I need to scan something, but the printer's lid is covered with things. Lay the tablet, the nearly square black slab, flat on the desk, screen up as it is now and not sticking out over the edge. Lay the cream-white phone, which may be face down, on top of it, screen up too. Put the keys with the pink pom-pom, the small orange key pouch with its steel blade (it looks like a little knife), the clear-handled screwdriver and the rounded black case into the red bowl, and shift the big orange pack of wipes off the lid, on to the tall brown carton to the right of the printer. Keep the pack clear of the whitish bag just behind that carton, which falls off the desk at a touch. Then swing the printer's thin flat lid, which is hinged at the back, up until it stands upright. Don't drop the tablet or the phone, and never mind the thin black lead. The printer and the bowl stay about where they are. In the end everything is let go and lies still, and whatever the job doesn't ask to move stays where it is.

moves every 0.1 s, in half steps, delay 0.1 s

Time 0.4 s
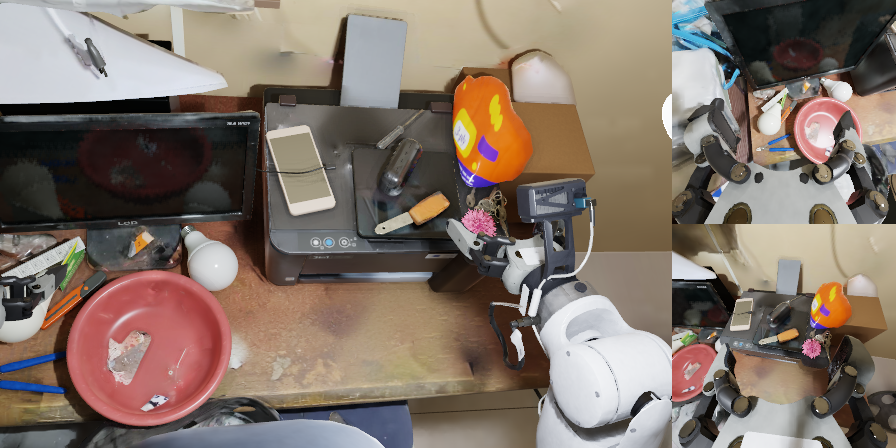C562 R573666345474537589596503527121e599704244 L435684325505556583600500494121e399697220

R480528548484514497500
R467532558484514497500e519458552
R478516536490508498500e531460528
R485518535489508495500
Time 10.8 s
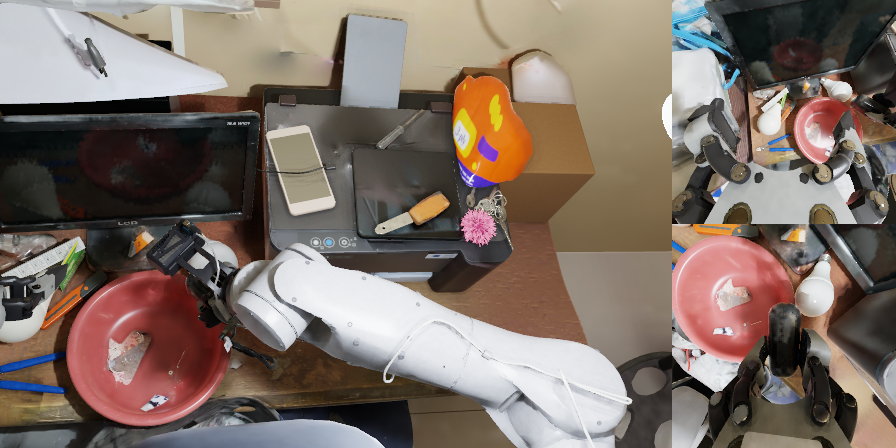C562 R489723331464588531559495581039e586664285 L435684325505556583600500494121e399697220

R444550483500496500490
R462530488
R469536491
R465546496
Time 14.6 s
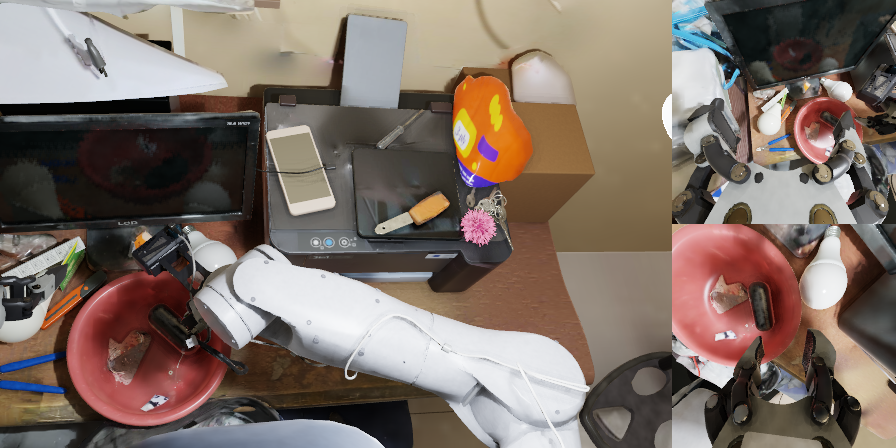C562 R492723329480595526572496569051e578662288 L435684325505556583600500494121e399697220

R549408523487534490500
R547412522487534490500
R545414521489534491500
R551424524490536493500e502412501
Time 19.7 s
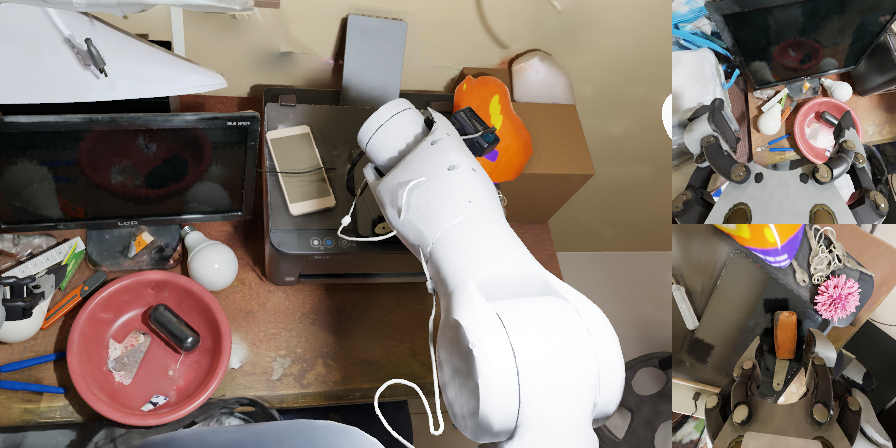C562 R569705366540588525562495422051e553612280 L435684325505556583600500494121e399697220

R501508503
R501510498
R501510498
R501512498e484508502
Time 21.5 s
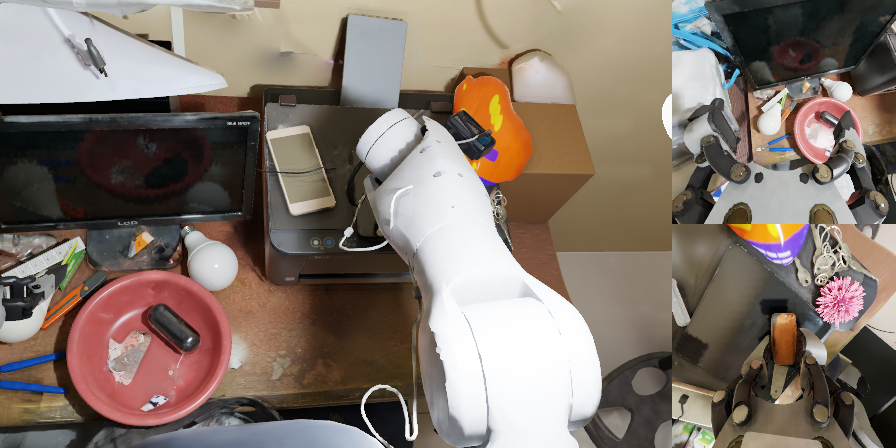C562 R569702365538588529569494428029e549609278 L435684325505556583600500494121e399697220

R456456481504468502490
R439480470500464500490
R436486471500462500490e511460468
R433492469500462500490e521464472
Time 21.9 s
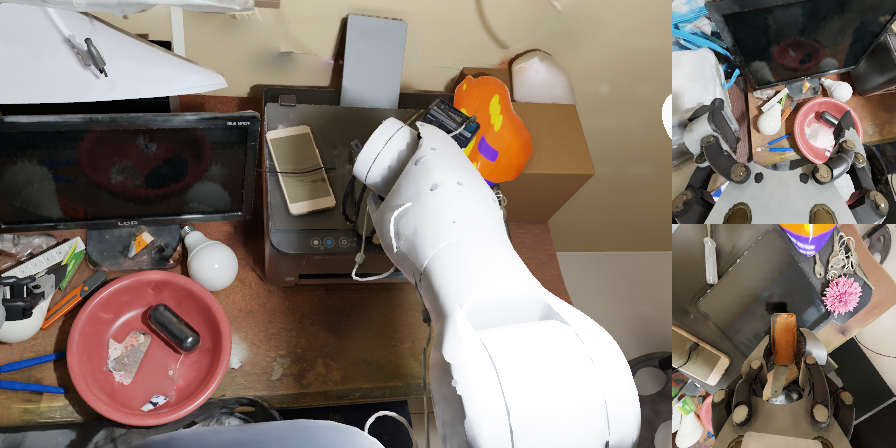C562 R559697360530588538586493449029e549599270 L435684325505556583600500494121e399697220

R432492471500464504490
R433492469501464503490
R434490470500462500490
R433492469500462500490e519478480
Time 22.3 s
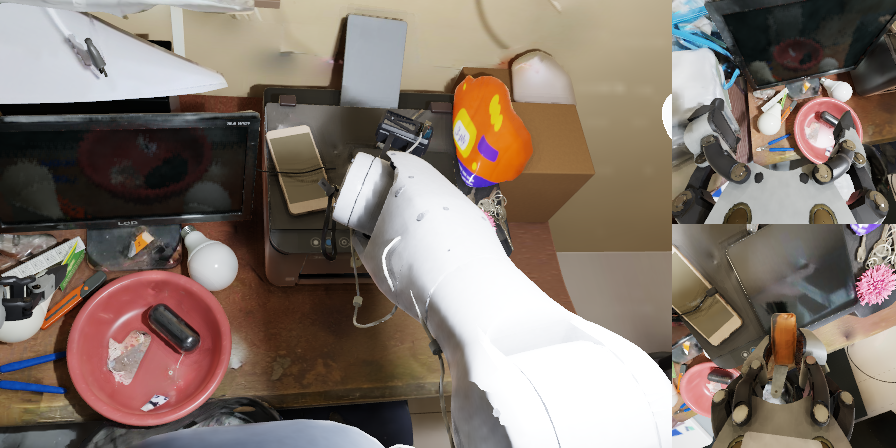C562 R545697354517588544596494474029e551594265 L435684325505556583600500494121e399697220

R431492469500464500490e527480483
R456494481501480503490
R456494481501478503490
R443494476502470501490
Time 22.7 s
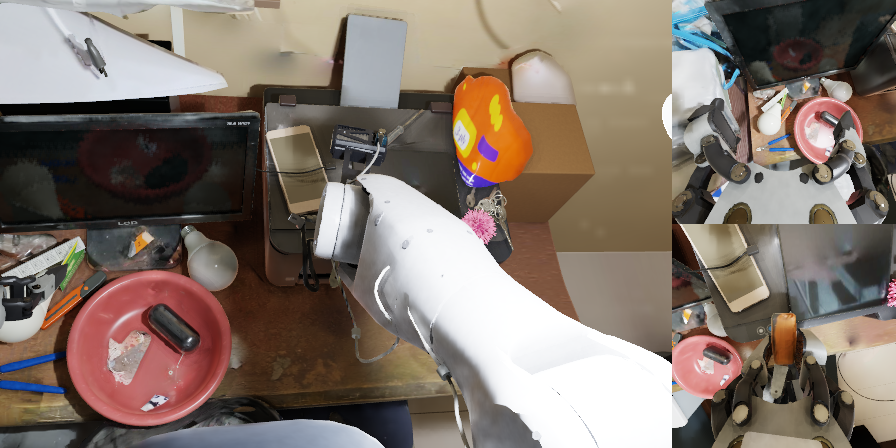C562 R535696349508588547600494494029e553591262 L435684325505556583600500494121e399697220

R454496481499478502490
R454496481500478500490e512494497
R442496473502470501490e515494495
R448496478501476503490
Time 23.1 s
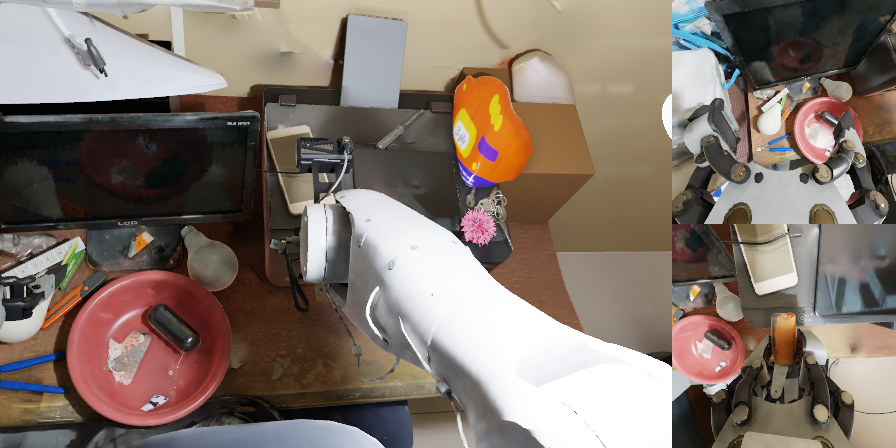C562 R524696344499588547599494514029e553590261 L435684325505556583600500494121e399697220

R452498480500478500490
R441500475500472500490
R449500476500476500490e504500500
R453508478502478501490e508504508
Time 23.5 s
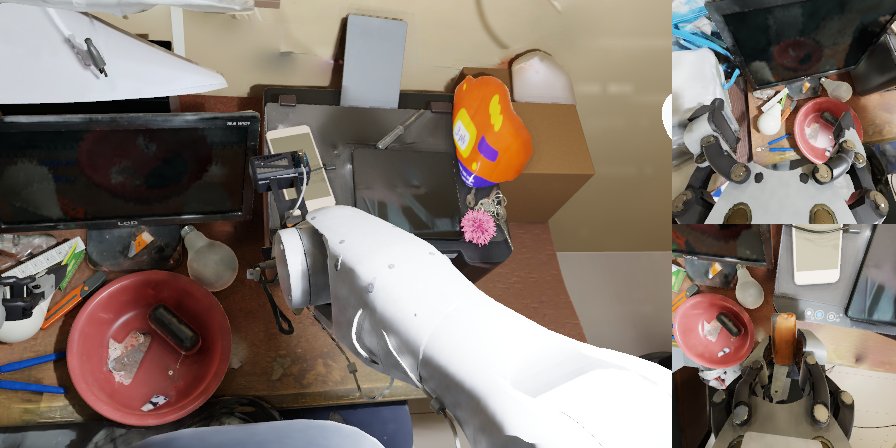C562 R515697339491588546595494530029e553589260 L435684325505556583600500494121e399697220

R441518475501472503490
R450518475499476502490
R455524479500480500490
R447534477500476500490
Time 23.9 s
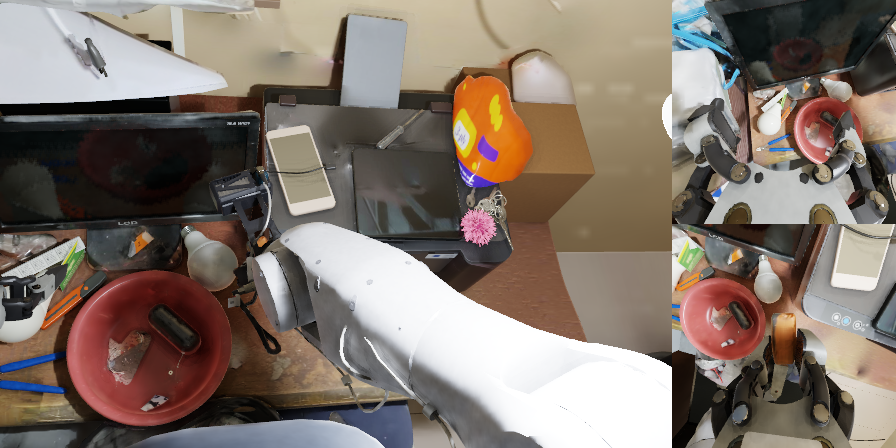C562 R506700335483588545589494545029e553591262 L435684325505556583600500494121e399697220

R447536476498476499490e499522528
R452540480500478500490e503528534
R449546481498478504490
R449550476497476501490
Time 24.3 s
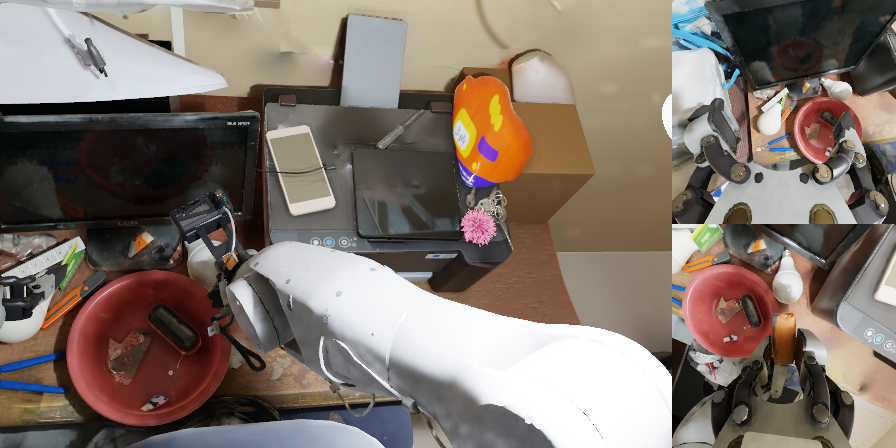C562 R496709330475588541580494560029e550596267 L435684325505556583600500494121e399697220

R449550476500476500490
R448552478500476500490e490542535
R449554476500476500490e494548539
R467532486498488504490
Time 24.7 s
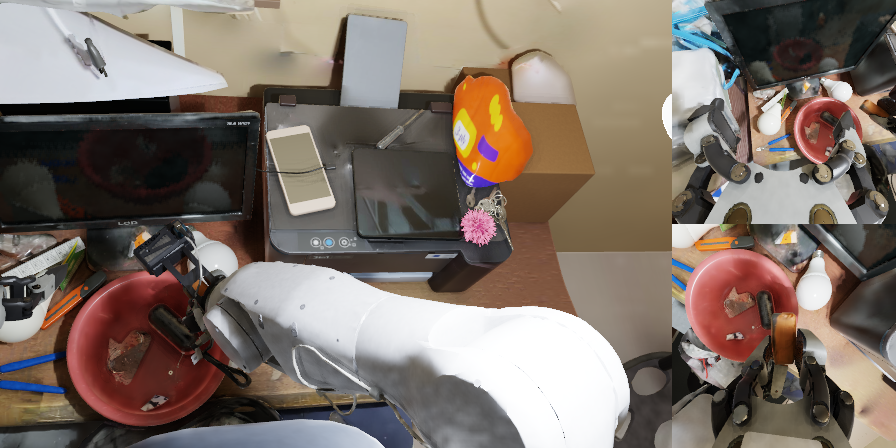C562 R486719326469588536567494574029e547603272 L435684325505556583600500494121e399697220

R466532488499490502490
R453540487500486500490
R447552477498482499490e485554531
R466530488499488502490e506540526
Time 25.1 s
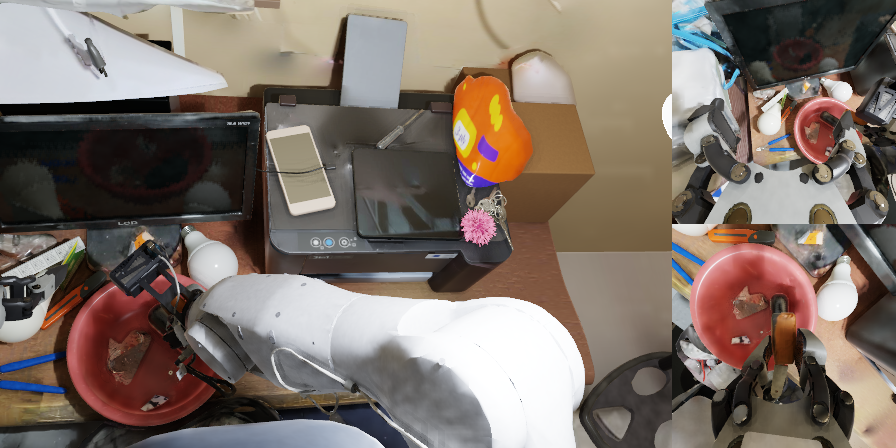C562 R478727323466588533559493580029e544610276 L435684325505556583600500494121e399697220

R463528489498496504490
R451534492
R438546483500494500490e476562520
R459528489e500548522
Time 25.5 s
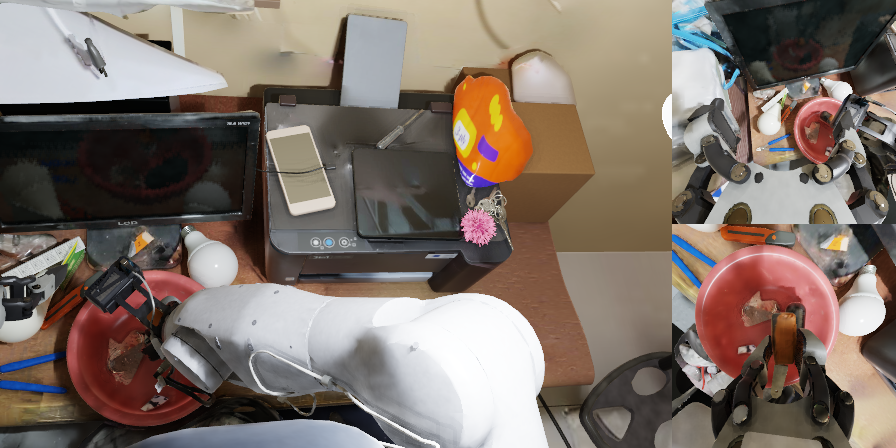C562 R470734321465588532556493582029e541618280 L435684325505556583600500494121e399697220

R467534490
R467544497
R463552491
R480532496e505548515
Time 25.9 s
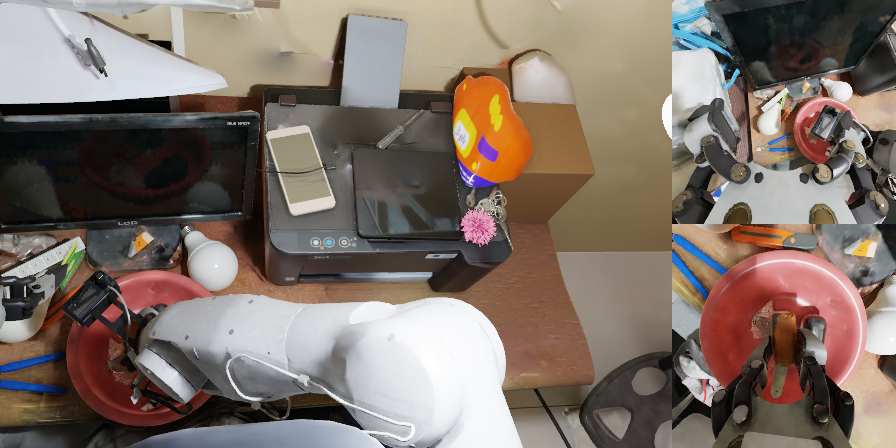C562 R464742318464588530556495582029e539628283 L435684325505556583600500494121e399697220

R493528501e518546519
R495530502
R497530501
R498524504
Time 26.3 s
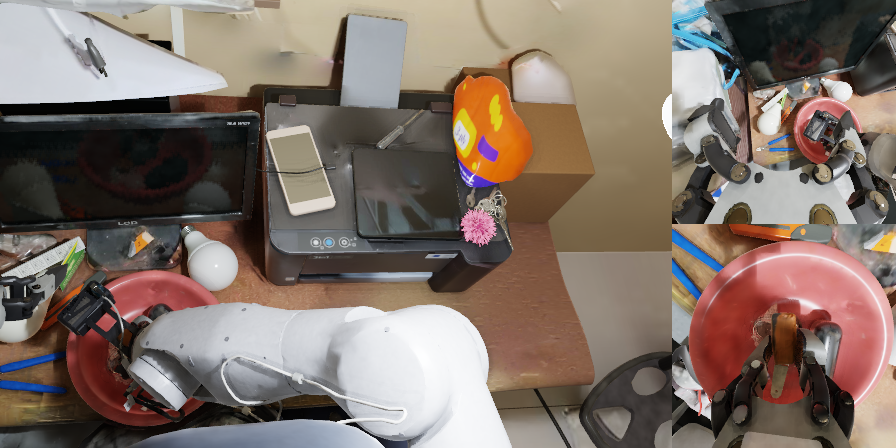C562 R462748318464588530556495582029e539636285 L435684325505556583600500494121e399697220

R498520504e513532510
R499518502e517534511
R499514502
R498510504
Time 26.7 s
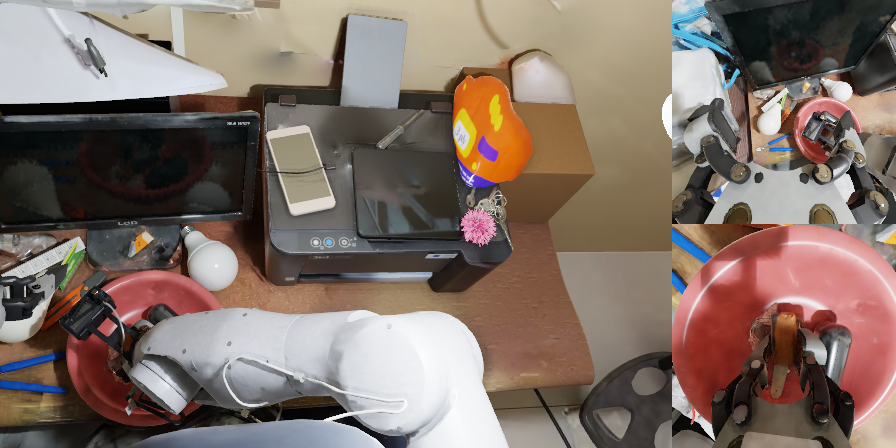C562 R463752318464588530556494583029e540641286 L435684325505556583600500494121e399697220

R498508504
R498510504
R498510504e513522505
R498506504e513520505
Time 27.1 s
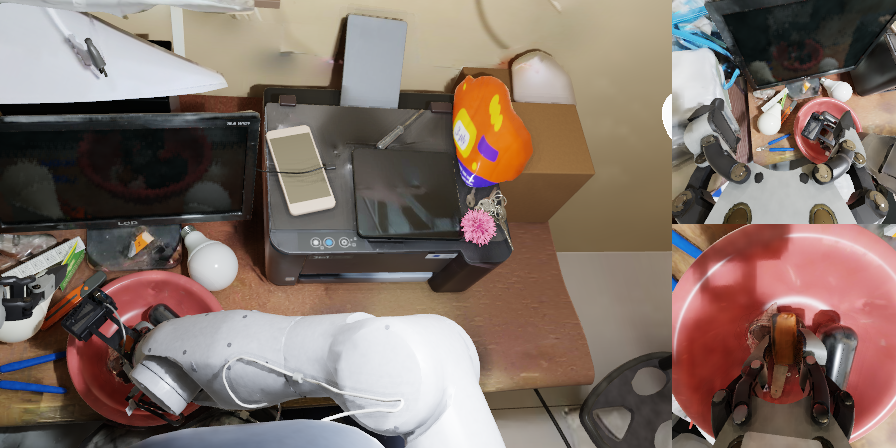C562 R462754318465588531555493583029e541643286 L435684325505556583600500494121e399697220

hold
R500498504
R500498504
R500498504
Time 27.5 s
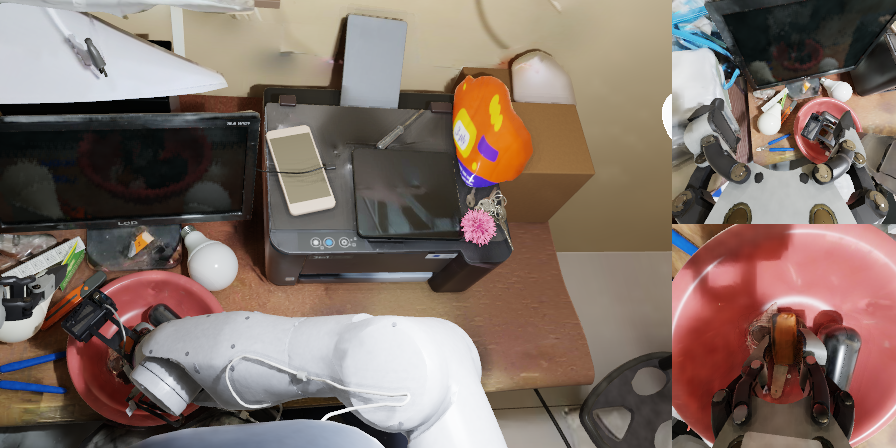C562 R462754318464588530556494582029e542645287 L435684325505556583600500494121e399697220

hold
hold
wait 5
R500500500500500500514
R500500500500500500513
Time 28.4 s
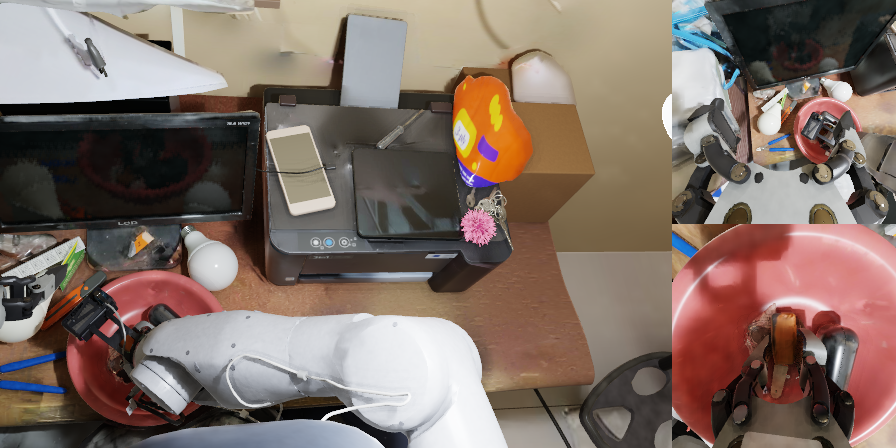C562 R462754319464588531556494582030e542645287 L435684325505556583600500494121e399697220

R500500500500500500511
hold
hold
hold
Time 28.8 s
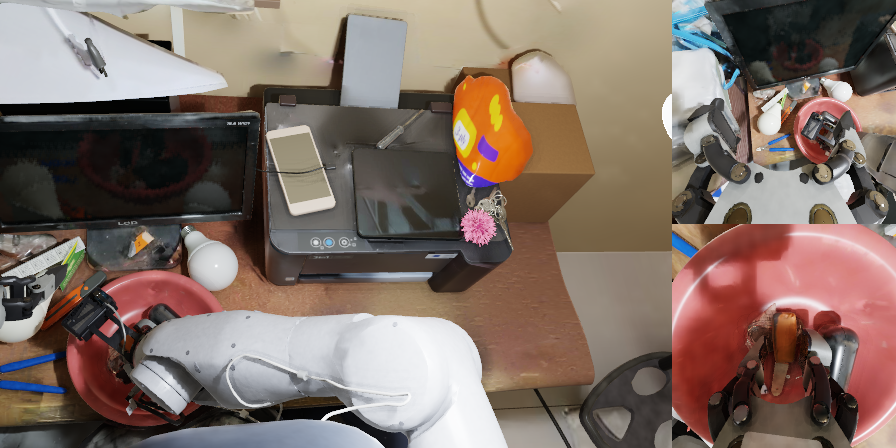C562 R462754319464588531556494582041e543642287 L435684325505556583600500494121e399697220

hold
R508456497
R517410496
R534394508501506503506
R550402515502512501506e576440506
R572418520500518500512e587452504
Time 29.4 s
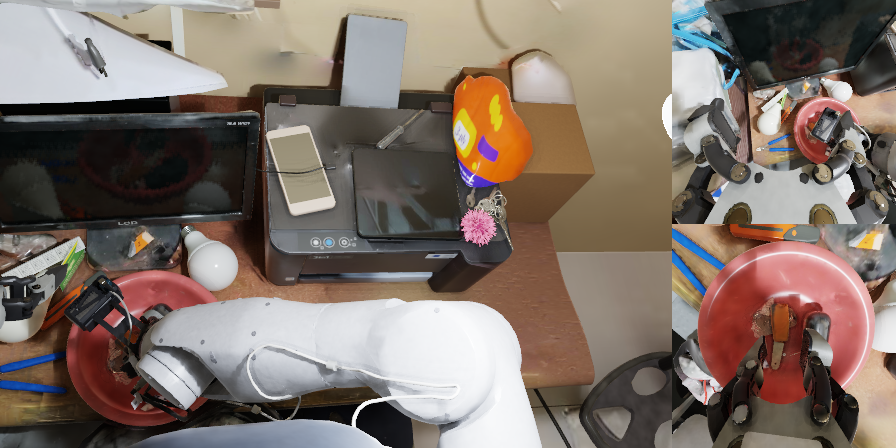C562 R469737319466589532560494580046e552632287 L435684325505556583600500494121e399697220

R581424525501522503509
R586426532502526501509
R580422532499526502505
R572416535499528502500
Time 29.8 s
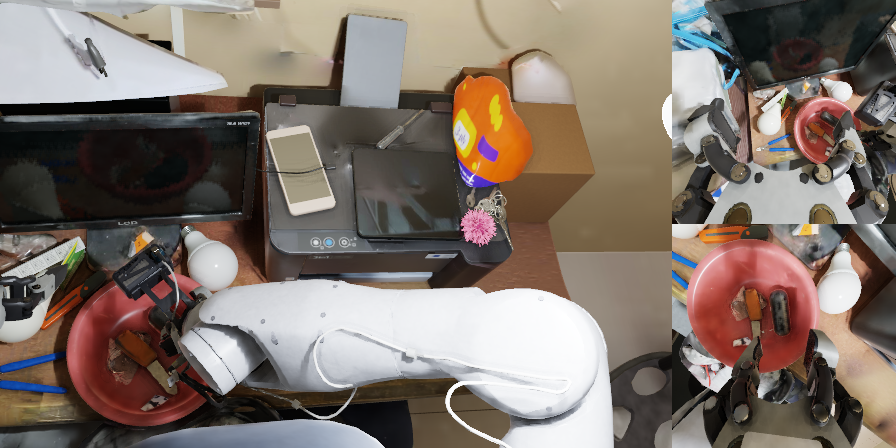C562 R485723324471589537573495569058e567623286 L435684325505556583600500494121e399697220

R571412538502532501500e568466479
R568414540504532502500e561470478
R567418537501532503500
R575428538502532501500
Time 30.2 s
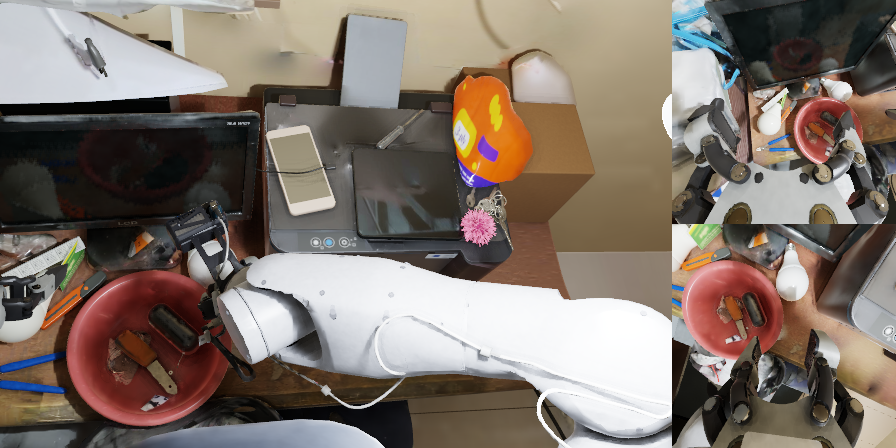C562 R500707331481589542587495550058e579616282 L435684325505556583600500494121e399697220

R579434540502532501500
R576456532500528500500
R573470528502526501500
R568480524500524500500
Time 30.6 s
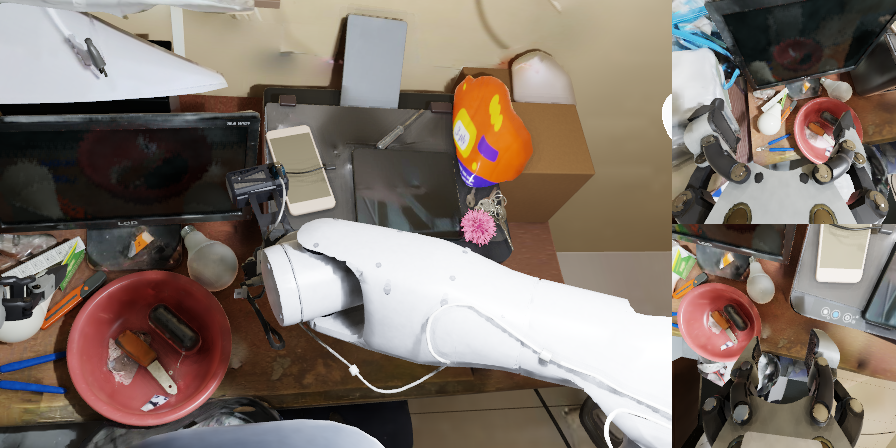C562 R515697338490588546595495531058e587612277 L435684325505556583600500494121e399697220

R569486522500522500500
R571490523500522500500
R575494523500524500500e522484479
R547496513500514500500e505478483
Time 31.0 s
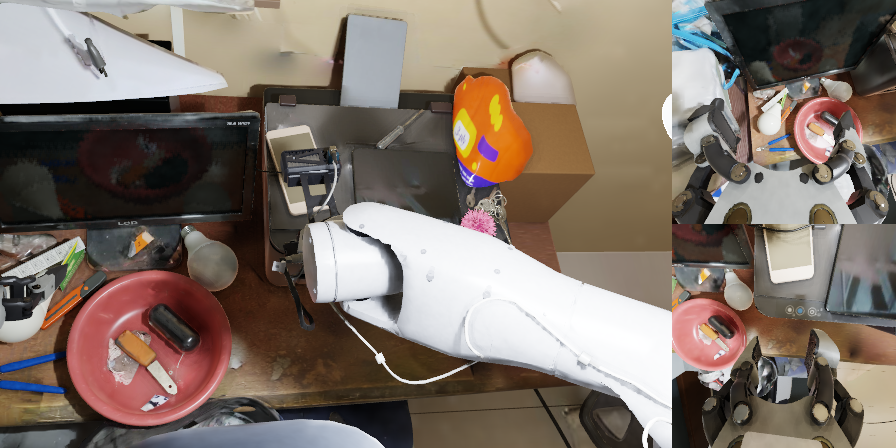C562 R528695342497588547599495515058e593611274 L435684325505556583600500494121e399697220

R547494518503514499500
R559494519500518500500
R575496523500524500500
R548496516500516500500e504484486
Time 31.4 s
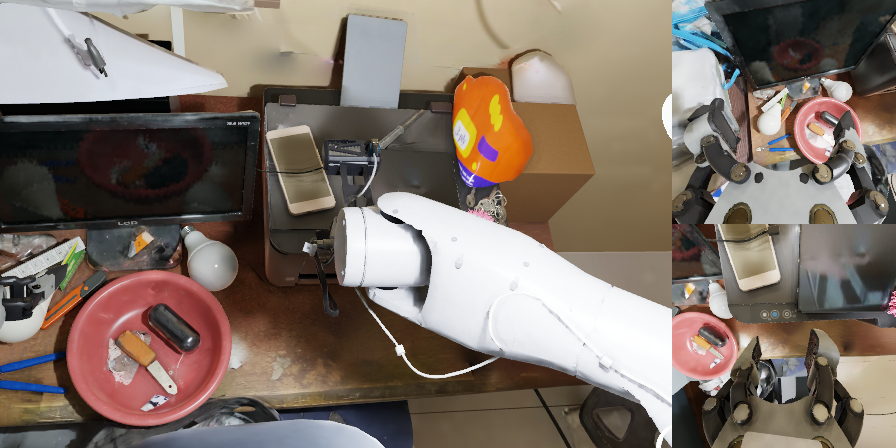C562 R540694346503588547600495503058e595609271 L435684325505556583600500494121e399697220

R547498513500514500500e497480486
R563496520501518498500
R574496525501524498500
R548498514500516500500
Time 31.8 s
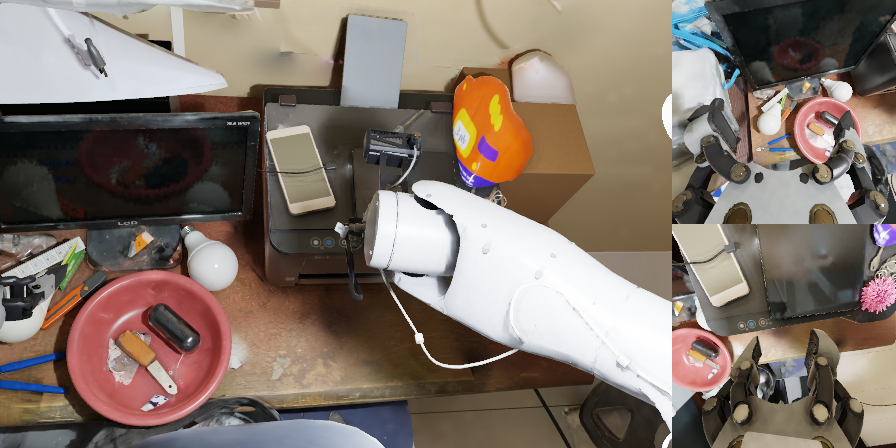C562 R551693349509588546599495490058e597607269 L435684325505556583600500494121e399697220

R547498513500514500500
R562500517500520500500e496482490
R575500523500524500500e492480488
R549496517502514496500
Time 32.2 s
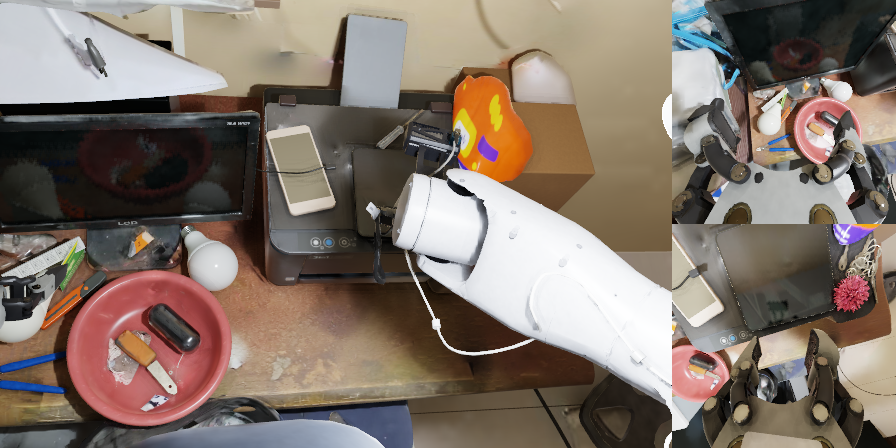C562 R562694352514589544597496478058e598607268 L435684325505556583600500494121e399697220

R546496515501514498500
R560498517500520500500
R576500521500524500500e494492498
R549504512500516500500e481484499
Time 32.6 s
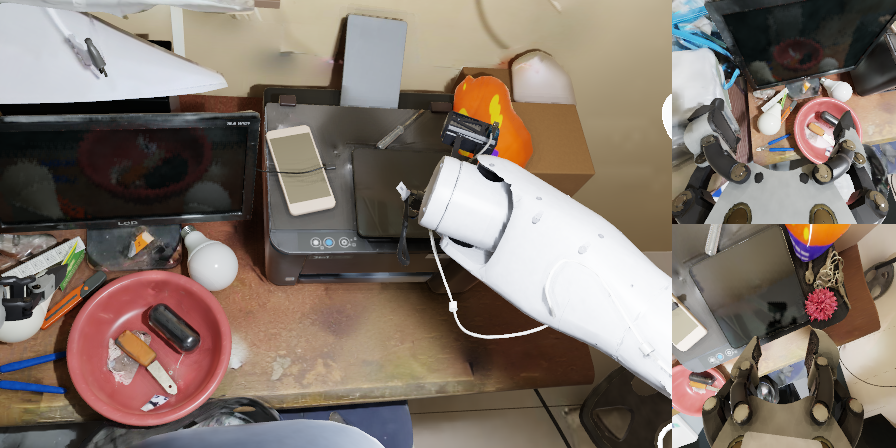C562 R573693355519589542594496466058e598606267 L435684325505556583600500494121e399697220

R546502515502514496500
R548504516501518498500
R550508515501520498500
R541508511500516500500e482494507
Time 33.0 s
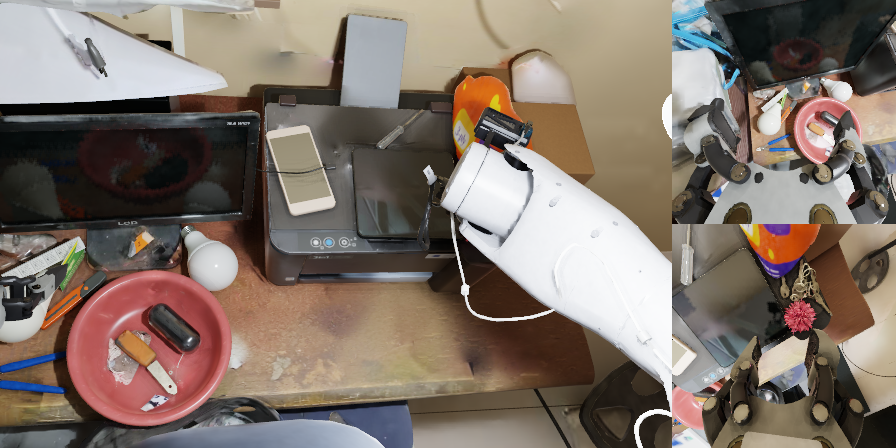C562 R581694359525588540589495455058e596605268 L435684325505556583600500494121e399697220

R524506506498508499500e472484504
R519506506500508496500
R514512504501512498500
R514518502500512500500
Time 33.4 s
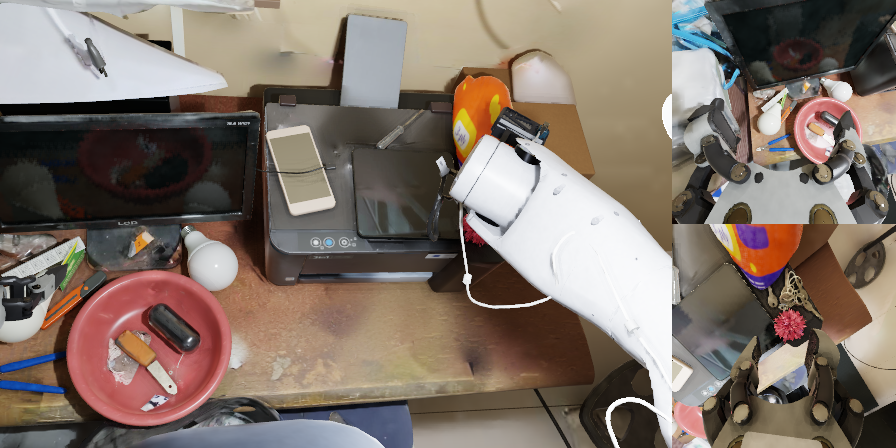C562 R586696359529588538585495448058e592604269 L435684325505556583600500494121e399697220

R508514501500508500500e470492509
R508512501500508500500e460484507
R514504504500506496500
R511504505501506498500
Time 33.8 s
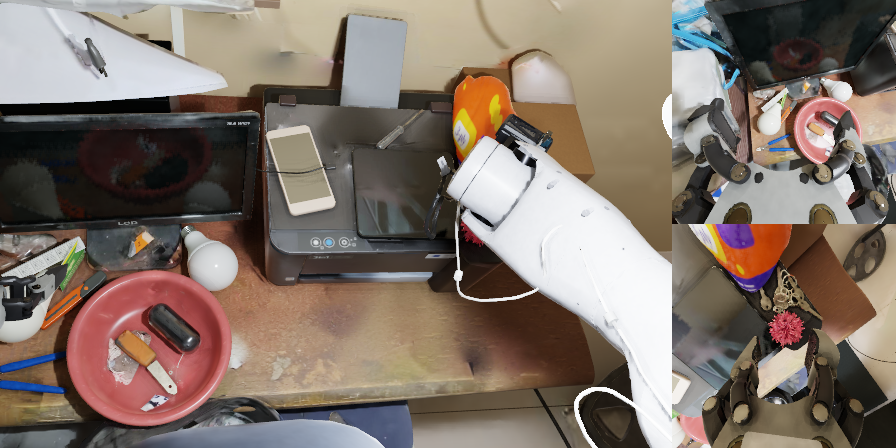C562 R587698360530588536582495443058e589604271 L435684325505556583600500494121e399697220

R510510502500506500500
R508512501500506500500e471494507
R504506500e470492505
R506498500
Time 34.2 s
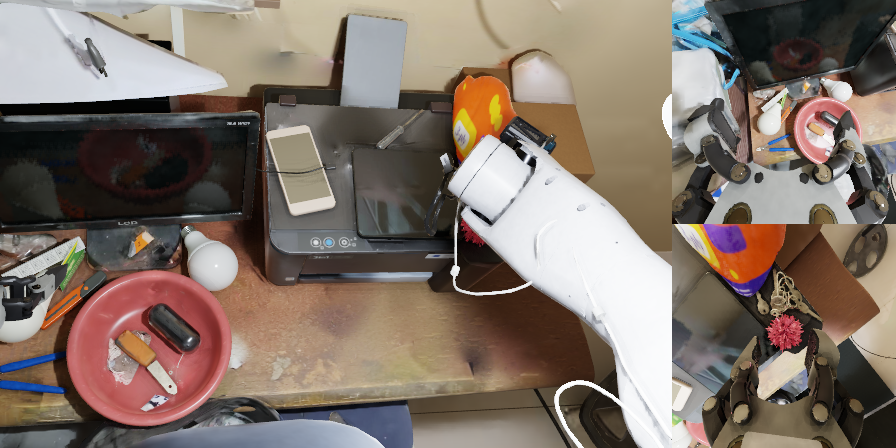C562 R588700360531589535580496440058e586604272 L435684325505556583600500494121e399697220

R504496502
hold
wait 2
R501512503
R499522502
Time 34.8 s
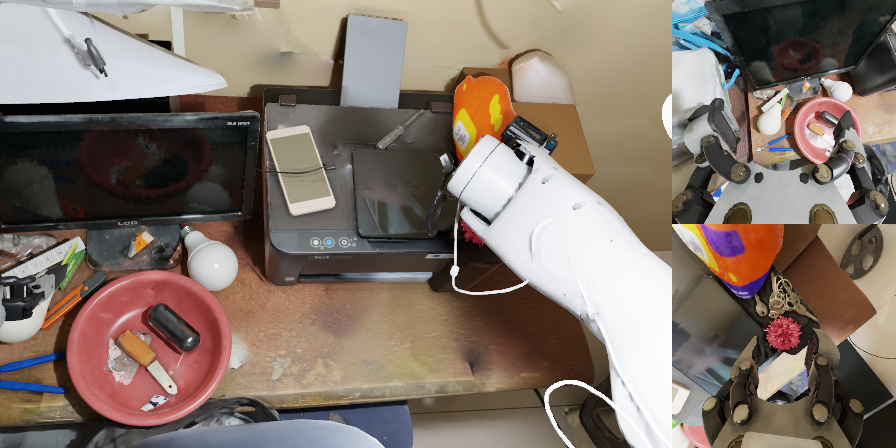C562 R589700361531588536580496440058e585604272 L435684325505556583600500494121e399697220

R500528500499500497500
R498522499e478504510
R497518501e475500509
R504512502
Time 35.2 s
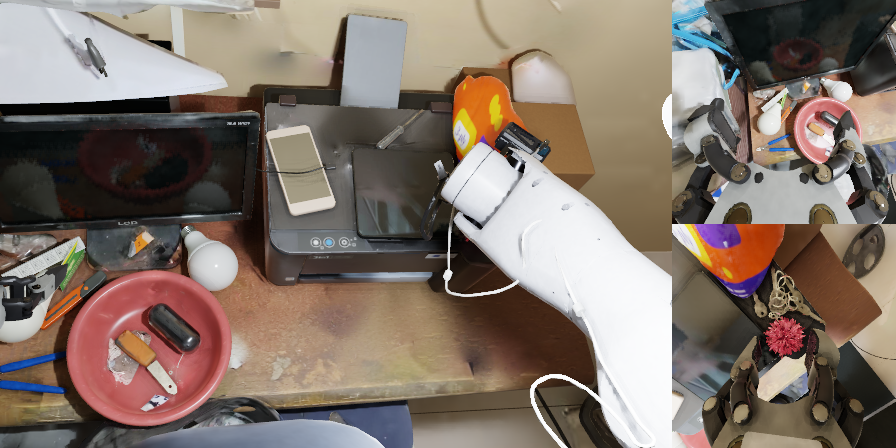C562 R588704361532588535580495440058e583605274 L435684325505556583600500494121e399697220

R502510501
R500512500
R500512500
R500514500e482502506
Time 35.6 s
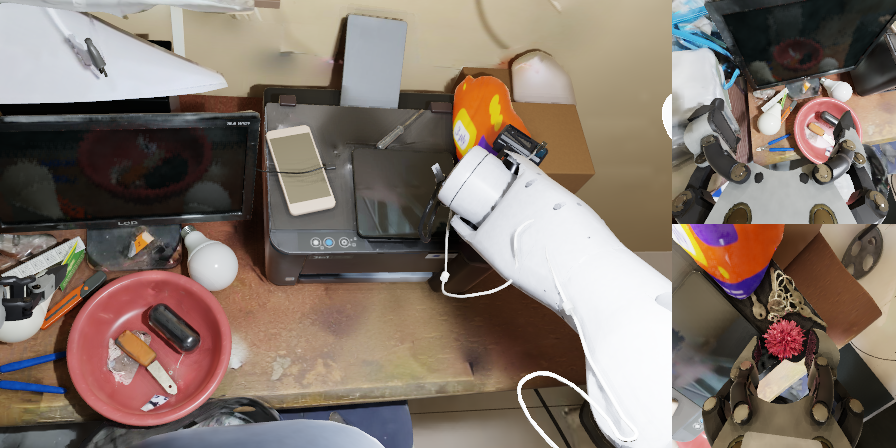C562 R588706361532588535580495440058e581605275 L435684325505556583600500494121e399697220

R500510500e481498505
R503504499499500497460
R501502498500500500460
R501502498500500500460
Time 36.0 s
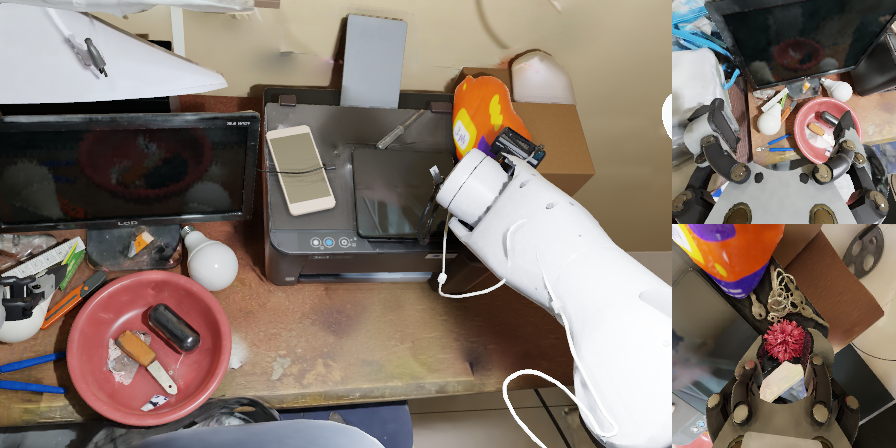C562 R588707361532588535580495440038e579605275 L435684325505556583600500494121e399697220

R501502498500500500463
R501502498500500500463
R501502498498500499463
hold
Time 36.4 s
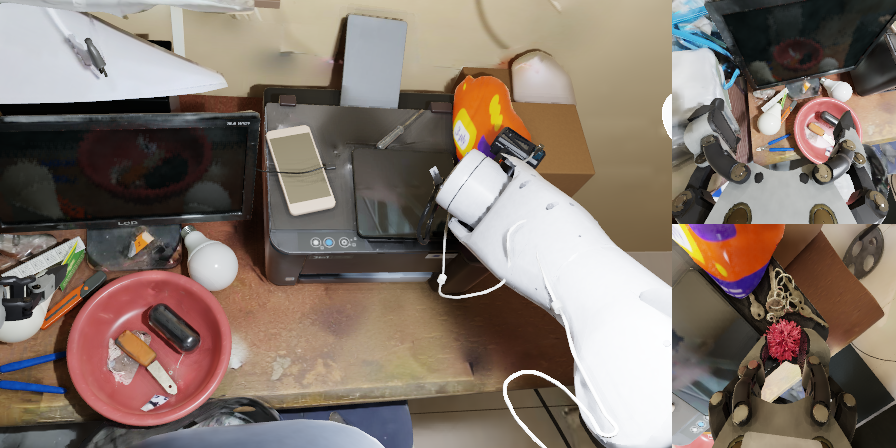C562 R588707361532588535580495440038e579605275 L435684325505556583600500494121e399697220

hold
hold
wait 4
R502482486500498500490
R502462470
